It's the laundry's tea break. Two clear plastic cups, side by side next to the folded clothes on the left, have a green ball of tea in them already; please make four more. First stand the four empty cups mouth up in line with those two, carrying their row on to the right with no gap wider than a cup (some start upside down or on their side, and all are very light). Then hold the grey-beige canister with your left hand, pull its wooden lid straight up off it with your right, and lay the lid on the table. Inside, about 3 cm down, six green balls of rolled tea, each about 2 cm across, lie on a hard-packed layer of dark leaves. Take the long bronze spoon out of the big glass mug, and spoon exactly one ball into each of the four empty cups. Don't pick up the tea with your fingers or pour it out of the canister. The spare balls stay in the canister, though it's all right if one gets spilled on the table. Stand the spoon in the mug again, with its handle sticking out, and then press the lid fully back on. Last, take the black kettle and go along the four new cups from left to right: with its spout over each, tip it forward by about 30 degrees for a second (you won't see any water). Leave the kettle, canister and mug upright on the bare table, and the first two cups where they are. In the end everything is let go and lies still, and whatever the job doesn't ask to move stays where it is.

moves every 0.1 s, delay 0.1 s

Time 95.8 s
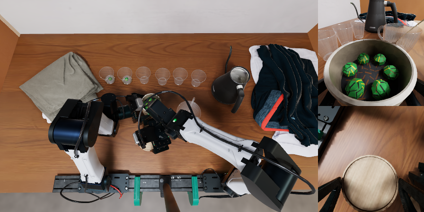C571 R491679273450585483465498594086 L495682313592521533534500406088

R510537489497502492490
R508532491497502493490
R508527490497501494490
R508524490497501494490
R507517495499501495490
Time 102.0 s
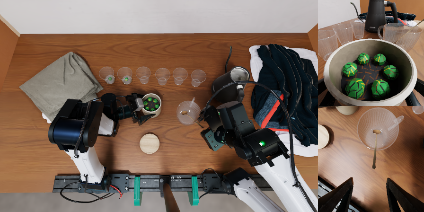C571 R546658281477592530582502557051 L495682313592521533534500406088

R505503501500504499500
R505501501501503499500
R505501501
R504501500
R504501500
R504500500
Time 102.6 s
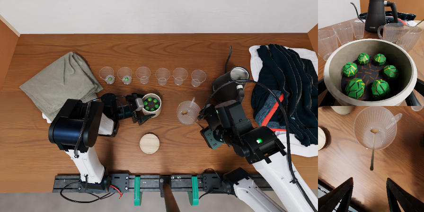C571 R546659281479593530584501555051 L495682313592521533534500406088

R504500500
R503500500
R503500500
R504500500
R503500500
R503500500
R503500500
R503500500
R503500500
R503500500
R502499501
R502499501
hold
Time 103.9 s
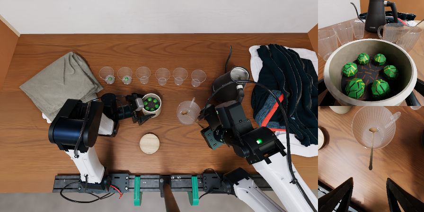C571 R547659281480593530584501554051 L495682313592521533534500406088

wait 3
R499503503500501500491
R497507505500501500491
R494516510499502500484
R491524513498503499488
R491525511497503499494
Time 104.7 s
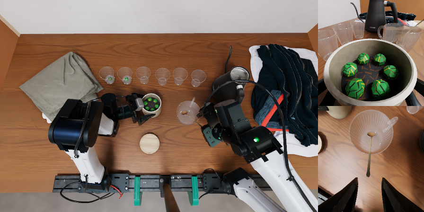C571 R546661285479592534586500552034 L495682313592521533534500406088

R492523508497503499500
R493518506
R493516504
R495511501
R496506498
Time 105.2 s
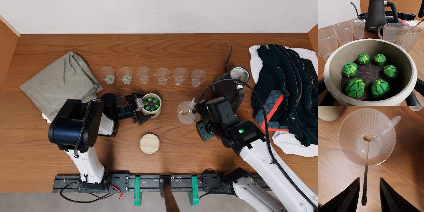C571 R544669289481592533588501548031 L495682313592521533534500406088

R497503498
R496503498
R496503498
R496503498
R497503498
R497503498
R497502498
R498502498
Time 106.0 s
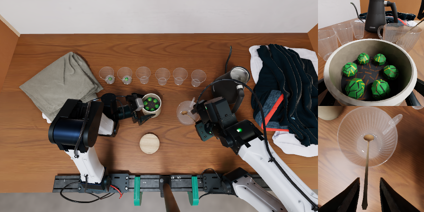C571 R543670289481593532588501548031 L495682313592521533534500406088

R498502498
R498502498
R498501499
R498501499
R498501499
R498501499
R498501499
R498501499
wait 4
R500500500500500500470
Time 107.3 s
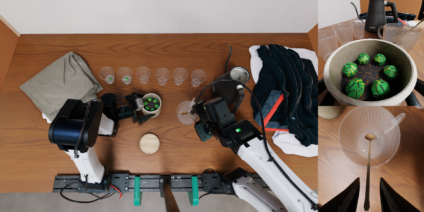C571 R543670289481593532587501549031 L495682313592521533534500406088

R500500500500500500470
R500500500500500500490
R500500500500500500495
R500500500500500500495
R500500500500500500495
R499489502502500501495
R498478504504500502495
R500467501505500504495
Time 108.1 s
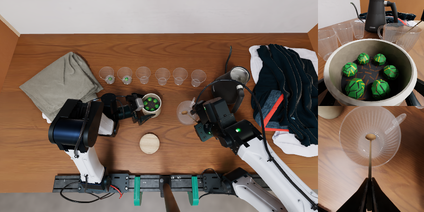C571 R543670289481593532587501549007 L495682313592521533534500406088

R501458500507501506495
R503448495513500509495
R506443489516499510495
R501442488516493509495
R492444491514488507495
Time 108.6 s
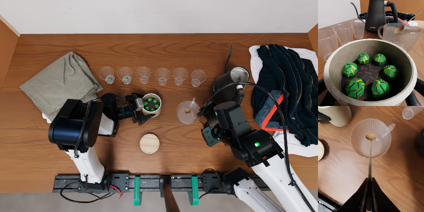C571 R545657284476588541587501549007 L495682313592521533534500406088

R473459509505480501495
R459472524498473495495
R449481533493469491495
R448487533491467489495
R448483533493467491495
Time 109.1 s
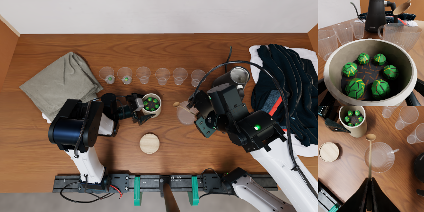C571 R533646291472591531572498569007 L495682313592521533534500406088

R447477534496466493495
R455486529497470495495
R462495525497474497495
R477507516499481500495
R487515509500487503495
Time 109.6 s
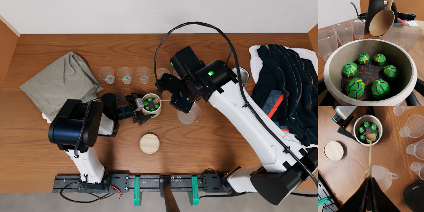C571 R516645304477596512544500590007 L495682313592521533534500406088

R493515503501491505495
R499519497499494504495
R500511495499496503495
R500501496500497503495
R499493498501498504495
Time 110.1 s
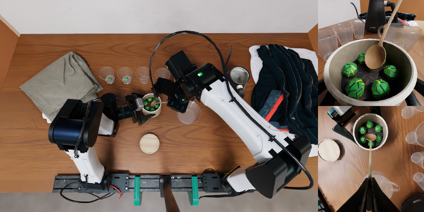C571 R514654306475596510536500593007 L495682313592521533534500406088

R499492498501498504495
R499492498501498504495
R499491498501498504495
R499491498501498504495
R499491498501498504495
R499491498501498504495
R499491498501498504495
R500492498501499503495
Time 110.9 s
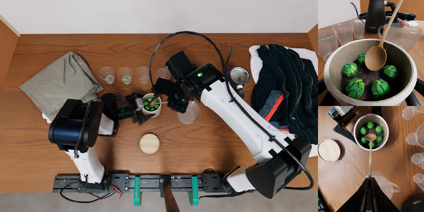C571 R513653305474596510535500594007 L495682313592521533534500406088

R501495499
R501498500
hold
R502500501
R502500501
R502500501
R502500501
R502500501
R502500501
hold
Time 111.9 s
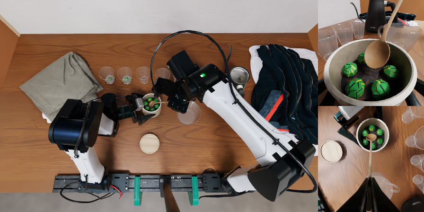C571 R513652305472595510534500594007 L495682313592521533534500406088

hold
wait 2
R500509498504496499495
R500518497509491497495
R502522497507492499495
R504522498504496501495
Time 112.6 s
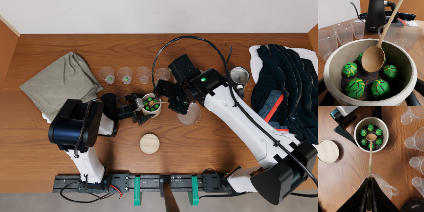C571 R514655305470594514531496595007 L495682313592521533534500406088

R501515499503498502495
R498509498501499503495
R497508499
R495507500499501502495
R495508500500501503495
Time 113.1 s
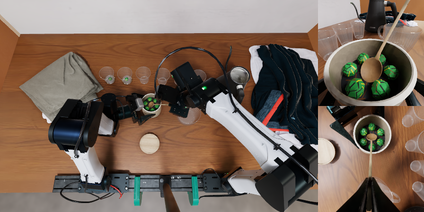C571 R513659305466593517529493595007 L495682313592521533534500406088

R495509500500501505495
R494511498500501506495
R493511498499501507495
R492510498499501507495
R491509498498501507495
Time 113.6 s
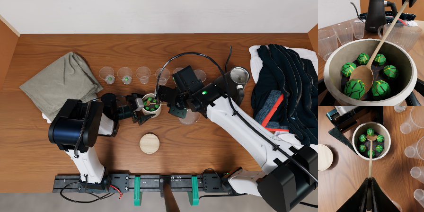C571 R511662306458589520529492595007 L495682313592521533534500406088

R494508497498501507495
R497508497498501506495
R496507497499500506495
R496507497499500505495
R496507497499500506495
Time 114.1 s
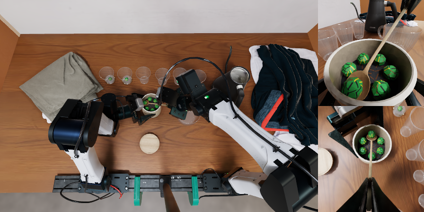C571 R510664306452585522530493595007 L495682313592521533534500406088

R497507497499500506495
R498507497500500509495
R500507496501500511495
R501506497501500513495
R502504498502500514495
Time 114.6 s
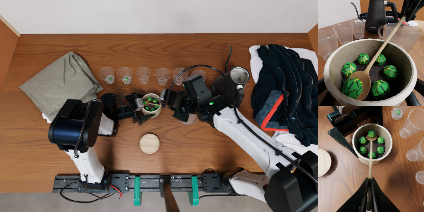C571 R512667305444579525532493595007 L495682313592521533534500406088

R503502497502500514495
R503501495501500514495
R504500494500499512495
R506501493500499509495
R507500493500499508495
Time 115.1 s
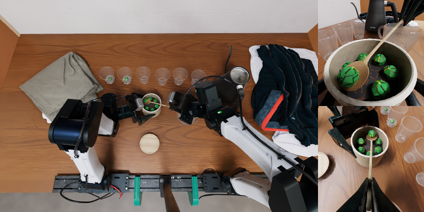C571 R515668305433568530534493594007 L495682313592521533534500406088

R508499494501498507495
R507496495501498508495
R505493495502498509495
R501481498502498509495
R498471501501499507495
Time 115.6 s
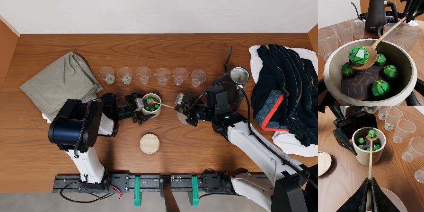C571 R519667304426560532535494593007 L495682313592521533534500406088

R495470507499499505495
R492469516499499504495
R489478535501500503495
R487492548501499501495
R489508555498501498495
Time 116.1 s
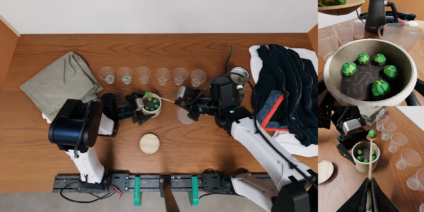C571 R517658309423556531534495594007 L495682313592521533534500406088

R490511557498501496495
R489508557500501497495
R489507556500501497495
R491507550
R491506546500500497495
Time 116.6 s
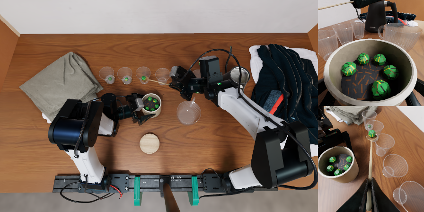C571 R513662330425559529534497594007 L495682313592521533534500406088

R493504535
R494502527
R497502517
R498503512
R499504509
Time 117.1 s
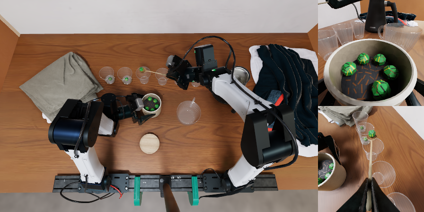C571 R510662340425560529533496594007 L495682313592521533534500406088

R500505508
R499505508
R500505508
R499505508
R499505508
R500505508
R500505508
R500505508
R499505508
R499505508
R500504506
R500503505
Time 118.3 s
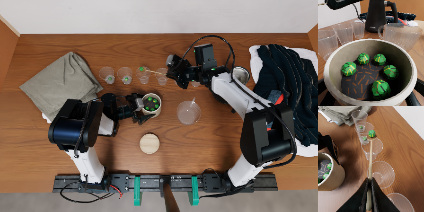C571 R510663340426560529533496594007 L495682313592521533534500406088

R500502505
R500502505
R500502505
R499502505
R500502505
R500503504
R500503504
R500503504
R499502503
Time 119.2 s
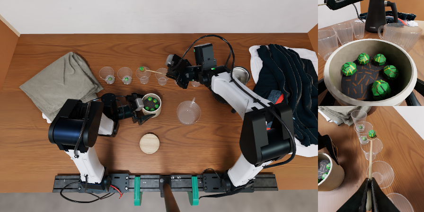C571 R510663341426561529534496594007 L495682313592521533534500406088

R500502503
R500502503
R495502501499499497495
R491501500497498494495
R488500502497497486495
R486498504497497480495
R484498506505494477495
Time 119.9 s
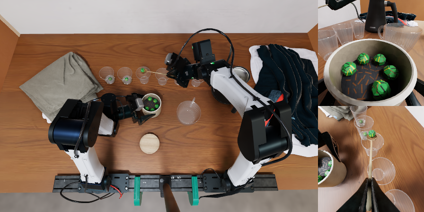C571 R510663340432569524533500594007 L495682313592521533534500406088

R487499508512492476495
R492502508516491476495
R494503507518489476495
R497499504523487479495
R500494501527484481495
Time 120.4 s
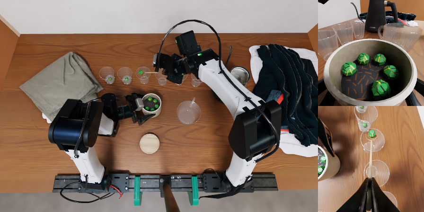C571 R506661342450582528520479596007 L495682313592521533534500406088

R501494499529483482495
R502492496529482482495
R500492496528482483495
R500495495525482483495
R500497495519486485495
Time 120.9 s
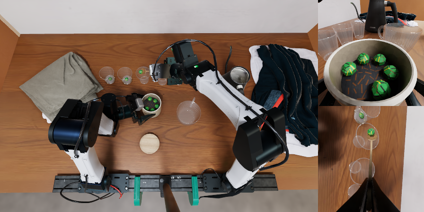C571 R506660344457577548494445583007 L495682313592521533534500406088

R499496495514489488495
R497487497510493493495
R495479498508496497495
R496476498503500502495
R498475499499503506495
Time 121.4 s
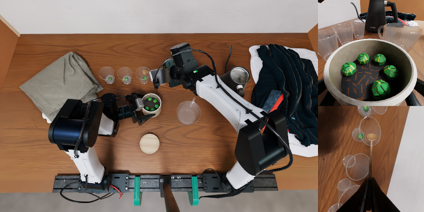C571 R507660344460575553478436574007 L495682313592521533534500406088

R497479500491508509495
R494484499485512512495
R494482498482517515495
R495485496479520516495
R492486476480527514495
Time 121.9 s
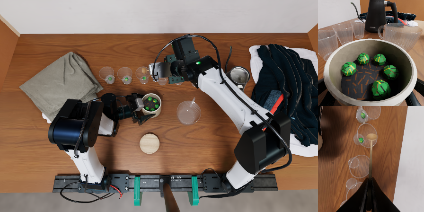C571 R507654342460580545492448585007 L495682313592521533534500406088

R489483460483534511495
R486476451485540510495
R484467449487543511495
R489472453487547510495
R493479456485549509495
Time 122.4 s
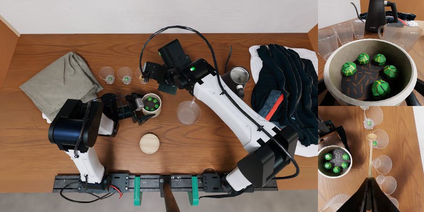C571 R503648325468587538531472591007 L495682313592521533534500406088

R491486458485550507495
R489489459486551506495
R488488459487551506495
R487489459487551506495
R490495463490546506495
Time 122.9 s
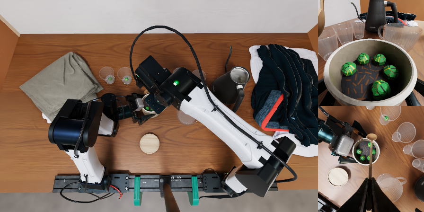C571 R501644304487595527576492565007 L495682313592521533534500406088

R493499467493541506495
R496509478498530505495
R497516486501522504495
R500520493504514502495
R503518496505508501495
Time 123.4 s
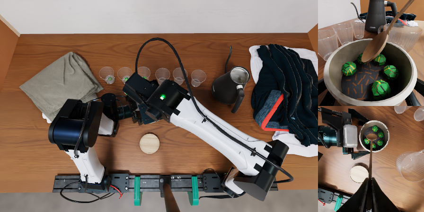C571 R498648294492597522595501531007 L495682313592521533534500406088

R504509497505505500495
R504501496504503499495
R502497497504502500495
R501496497504501500495
R501496497504500500495
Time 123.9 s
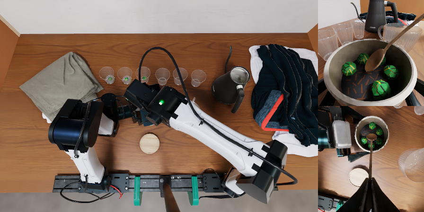C571 R498652294493597523597501526007 L495682313592521533534500406088

R501497497504500500495
R501497497504500500495
R501497497504500500495
R500496498504500500495
R500496497504500500495
R501497497504500499495
R500497497504500500495
R501497498504500500495
R501497498503500500495
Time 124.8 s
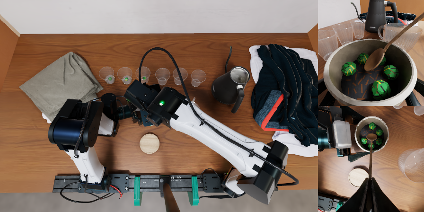C571 R498652294492597524597501526007 L495682313592521533534500406088

R501496497503500499495
R501496497503500500495
R501496497503500500495
R501496497503500500495
R501496497503500500495
R501496497503500500495
R501497498503501499495
hold
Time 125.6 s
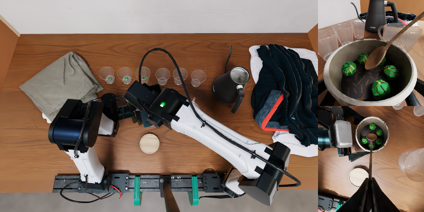C571 R498651293492596525597501526007 L495682313592521533534500406088

hold
hold
hold
hold
hold
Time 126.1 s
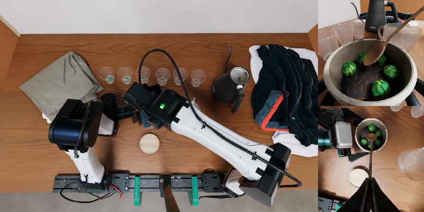C571 R498651293493596527597500525007 L495682313592521533534500406088

hold
R501511499502497499495
R502521499503495498495
R503524498504496498495
R503521499505498499495
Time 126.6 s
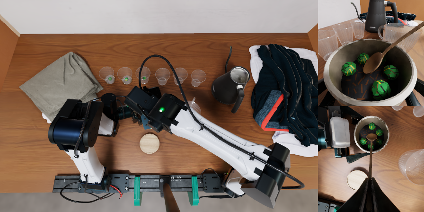C571 R499656293493595529596499526007 L495682313592521533534500406088

R502512501505499500495
R503510501503499499495
R502511503504500499495
R502513503506499499495
R503513504507499499495
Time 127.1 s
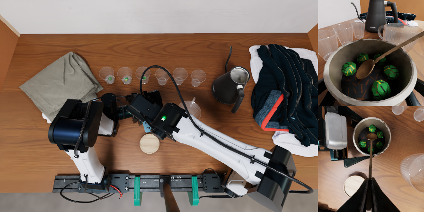C571 R498660294490592537596499527007 L495682313592521533534500406088

R504513506508498498495
R504512508507499498495
R504511508506499497495
R504509505506499497495
R504509504506499497495
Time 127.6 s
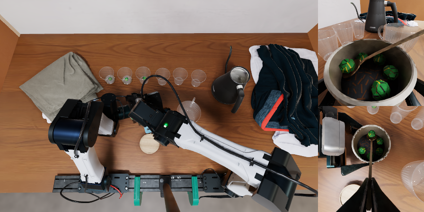C571 R498663296488587547596498527007 L495682313592521533534500406088

R504509504505500497495
R504508504505500498495
R503508503505500499495
R503508502505501500495
R503508501508501500495
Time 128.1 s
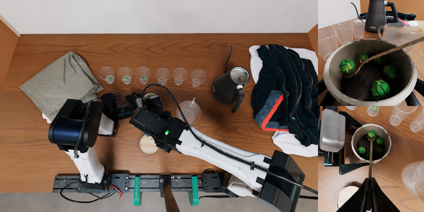C571 R498664295487584553596497528007 L495682313592521533534500406088

R504508499510501500495
R503507499512501501495
R503506498514501501495
R503504497514501501495
R504501497514501501495
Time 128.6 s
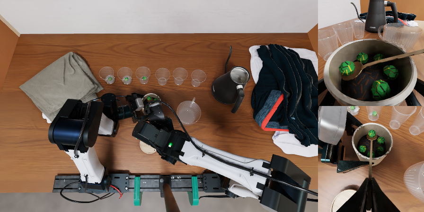C571 R498668293484576563596496529007 L495682313592521533534500406088

R505498496512502501495
R506498494510502500495
R505497492508502500495
R505497492508502501495
R504494493509502502495
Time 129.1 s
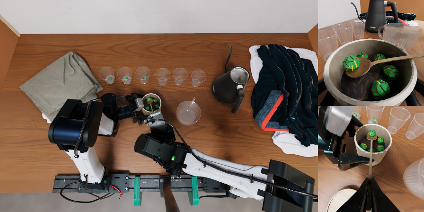C571 R499669289482566573595494529007 L495682313592521533534500406088

R504491494510502502495
R501479498509502502495
R498469502507502503495
R500466510505502502495
R499463517504502503495
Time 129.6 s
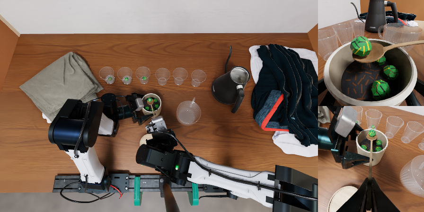C571 R500665286481560578596493529007 L495682313592521533534500406088

R498470516503501502495
R499480513
R498489508
R498491507
R498490507
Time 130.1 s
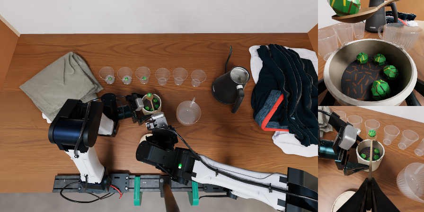C571 R500659288480557580596494528007 L495682313592521533534500406088

R498491507
R498490507
R498490507
R498490507
R498490507
R498490507
R497492505
R498496503
R499499501
